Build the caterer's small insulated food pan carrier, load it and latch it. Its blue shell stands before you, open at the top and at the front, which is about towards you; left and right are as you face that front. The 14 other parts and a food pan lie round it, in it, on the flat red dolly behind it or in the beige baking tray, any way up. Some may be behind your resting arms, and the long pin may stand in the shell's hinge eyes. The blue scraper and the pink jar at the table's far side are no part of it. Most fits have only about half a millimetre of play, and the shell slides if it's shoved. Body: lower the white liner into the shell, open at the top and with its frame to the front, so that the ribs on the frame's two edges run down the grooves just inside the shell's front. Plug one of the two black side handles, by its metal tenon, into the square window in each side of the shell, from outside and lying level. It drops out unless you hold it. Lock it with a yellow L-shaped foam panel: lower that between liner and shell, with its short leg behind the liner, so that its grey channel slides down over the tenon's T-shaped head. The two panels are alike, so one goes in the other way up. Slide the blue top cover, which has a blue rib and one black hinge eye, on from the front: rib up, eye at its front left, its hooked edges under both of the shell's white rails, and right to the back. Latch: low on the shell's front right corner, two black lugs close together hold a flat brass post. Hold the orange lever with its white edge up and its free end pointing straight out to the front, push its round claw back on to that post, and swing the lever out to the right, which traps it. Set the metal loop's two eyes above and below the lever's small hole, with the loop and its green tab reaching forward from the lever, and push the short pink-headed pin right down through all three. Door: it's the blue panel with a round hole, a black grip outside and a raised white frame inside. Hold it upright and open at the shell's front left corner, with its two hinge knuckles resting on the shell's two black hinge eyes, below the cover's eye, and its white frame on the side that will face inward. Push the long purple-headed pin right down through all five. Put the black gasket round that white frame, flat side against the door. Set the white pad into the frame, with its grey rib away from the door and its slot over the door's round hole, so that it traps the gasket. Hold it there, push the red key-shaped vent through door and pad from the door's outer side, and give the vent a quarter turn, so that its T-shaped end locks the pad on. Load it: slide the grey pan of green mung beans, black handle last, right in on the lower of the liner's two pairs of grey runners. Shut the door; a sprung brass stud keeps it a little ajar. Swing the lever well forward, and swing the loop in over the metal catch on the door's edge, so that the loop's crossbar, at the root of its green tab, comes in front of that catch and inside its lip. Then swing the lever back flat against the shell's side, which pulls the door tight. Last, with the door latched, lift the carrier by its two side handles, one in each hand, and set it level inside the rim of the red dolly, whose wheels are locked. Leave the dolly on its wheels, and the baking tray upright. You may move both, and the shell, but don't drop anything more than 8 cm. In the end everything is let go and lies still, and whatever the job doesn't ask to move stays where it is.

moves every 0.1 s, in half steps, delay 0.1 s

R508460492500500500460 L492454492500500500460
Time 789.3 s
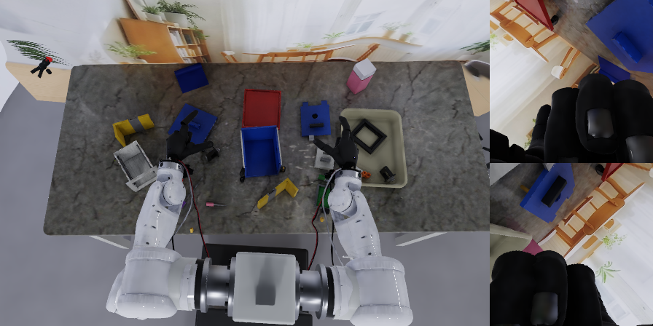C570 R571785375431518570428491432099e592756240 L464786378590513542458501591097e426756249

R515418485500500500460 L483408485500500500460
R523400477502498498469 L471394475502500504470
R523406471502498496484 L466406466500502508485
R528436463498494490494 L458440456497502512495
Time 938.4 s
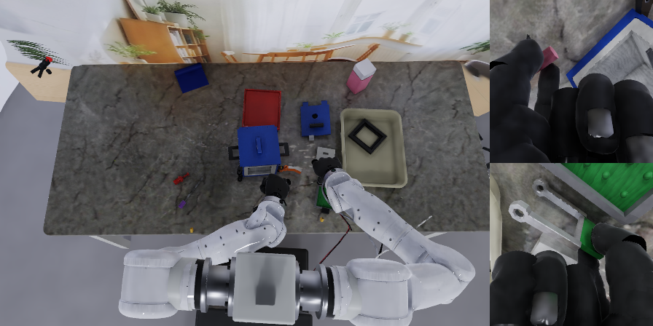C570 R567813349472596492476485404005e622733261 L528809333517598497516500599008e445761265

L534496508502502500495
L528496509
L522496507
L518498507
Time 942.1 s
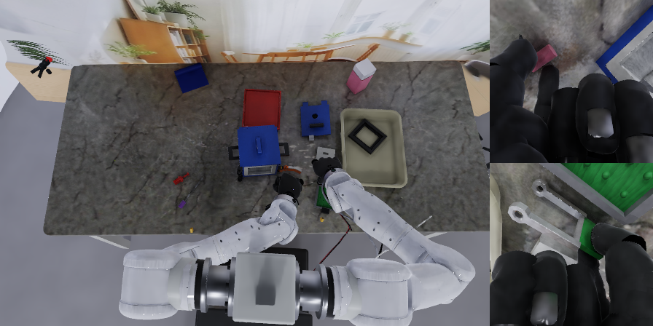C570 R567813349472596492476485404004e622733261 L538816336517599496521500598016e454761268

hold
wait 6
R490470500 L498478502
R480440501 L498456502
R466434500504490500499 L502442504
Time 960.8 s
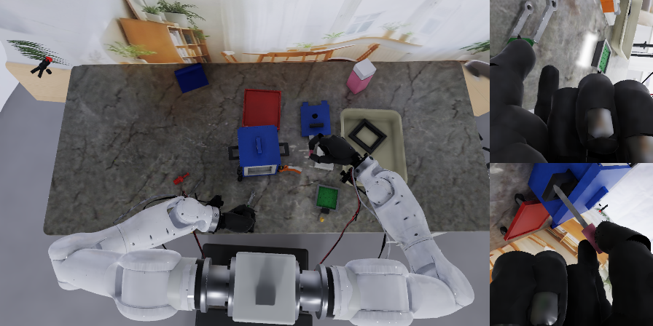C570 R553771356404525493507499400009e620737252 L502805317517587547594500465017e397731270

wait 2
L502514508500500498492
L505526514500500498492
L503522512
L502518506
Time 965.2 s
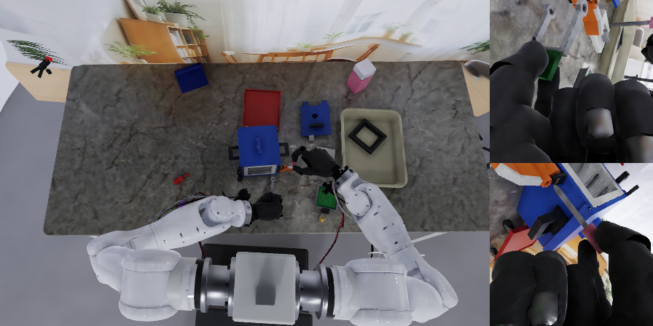C570 R541782350404525493507500400009e614743249 L525806328506586550599499489003e415747274

L557508517498484500500
L535504510498490500500
L526504509500492500500
L527506511500492500500
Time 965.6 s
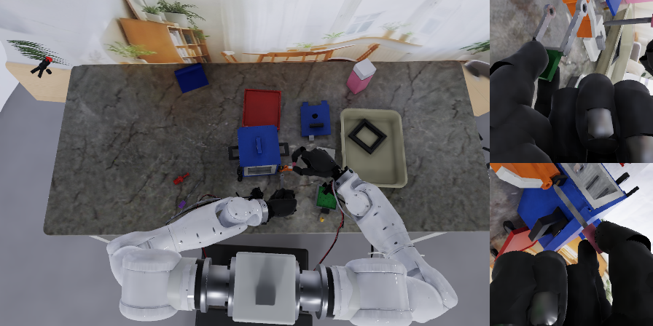C570 R541783350404525493507499400009e614743249 L534807332501587550600499499003e425753274

L528504509500492500500
L522504507500494500500
L518504505498496500500
L514504505498496500500
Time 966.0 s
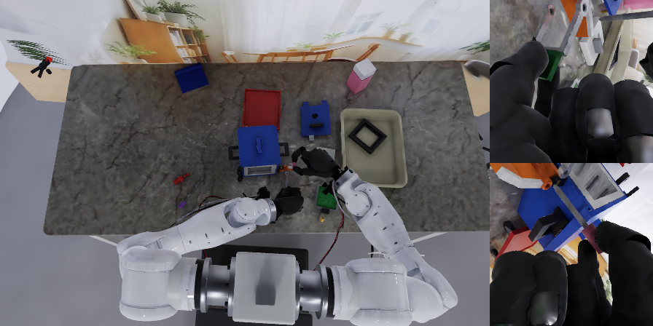C570 R541783350404525493507499400009e614743249 L539808333499587550600499504003e430755274

L514500507500494500500
L514500507
L514502505500496500500
L508502506
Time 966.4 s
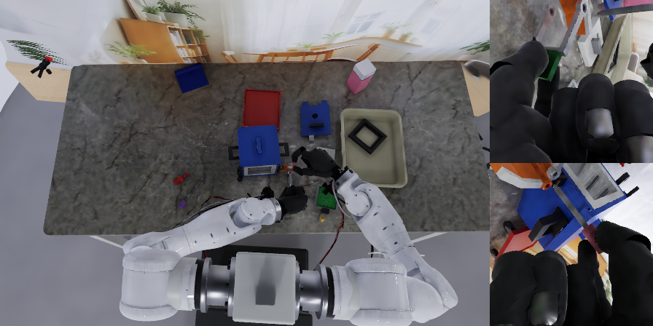C570 R541783350404525493507499400009e614743249 L542808334497587550600499507003e434757275

L504500502
hold
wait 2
R494502508500500502495 L499500512500500502500
R489502515502500504495 L499500522498500506500
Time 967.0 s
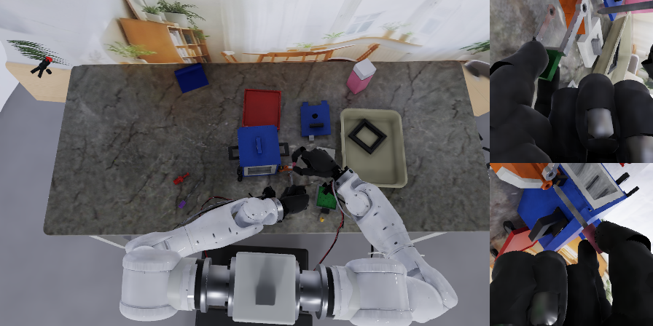C570 R541783350403525493507499400009e613744249 L543809335497587550600499508003e435757275

R483500519502498506495 L499498526
R483502519502500506495 L499494524
R483502521502500506495 L497498520
R485502519502500506495 L497498520
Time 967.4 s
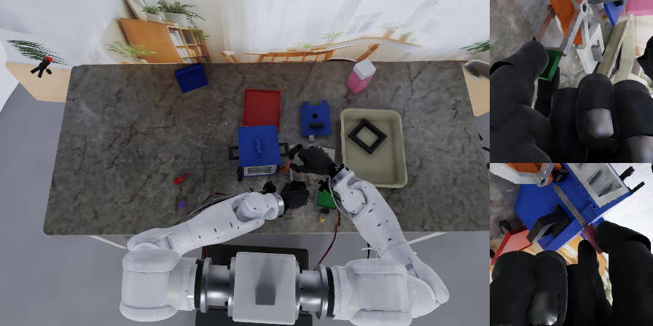C570 R538784354403522493507500400009e610746252 L542809339495587549600502508003e436756277

R491498514 L499498514
R494498506 L496496508
R498496502 L494496502
L492498502
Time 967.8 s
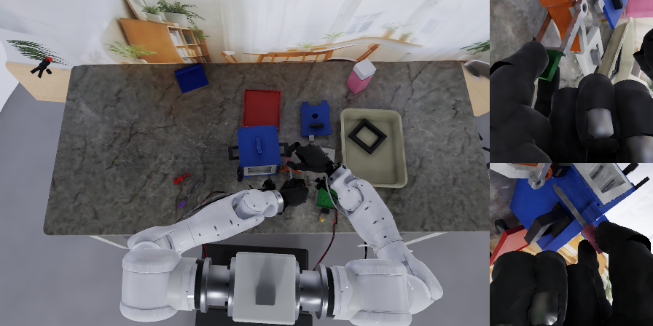C570 R537785355402520494507501400009e608748254 L542809341494587549600502508003e436756278

L494500502
L492500500
L488498501
L486498499
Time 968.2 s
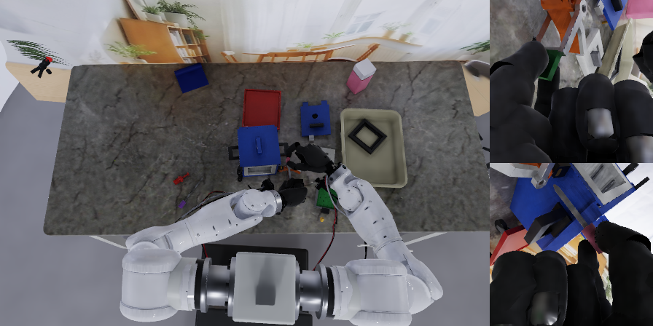C570 R537785355402520494507501400009e608748254 L540809341494587549600502508003e435756278

L486498499
L492498498
L496498500
hold
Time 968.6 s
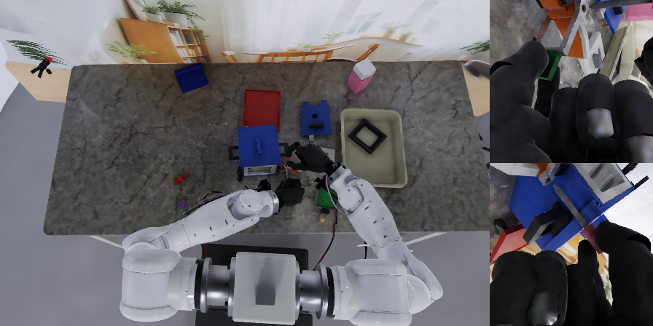C570 R536784356402520493507501400009e608748254 L538809340494587549600502508003e433755278

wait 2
R500502500 L498500500502500498500
R500504498 L498500498504500500500
R500508498
R500512500
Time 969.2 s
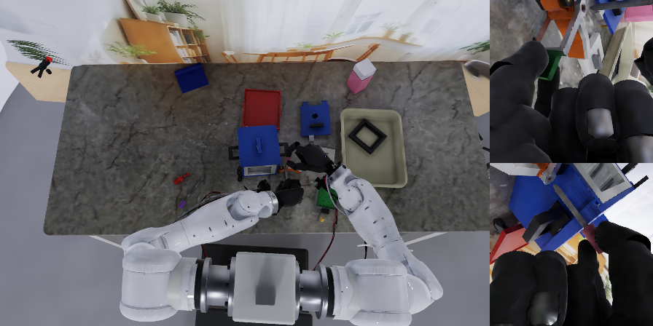C570 R537784356402520493507502400009e608748254 L538809340494586550600502508003e433755277

R498514500
R498514498
R498514498
R500516498
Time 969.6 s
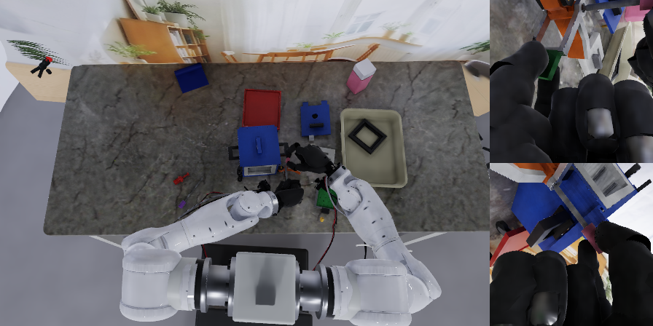C570 R537786355402520493507502400009e607748254 L538809340494586550600502508003e433755277

R500516500
R500516500
R500510500
R500506500
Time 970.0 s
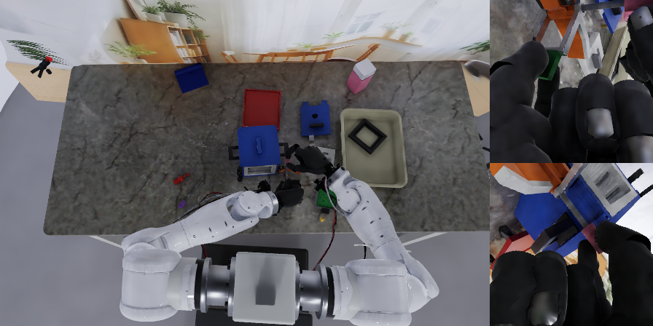C570 R536788355402520493507502400009e606749255 L538809340494586551600502508003e433755277

hold
hold
R500512500
R500522500 L502500500504498502500
R500526500
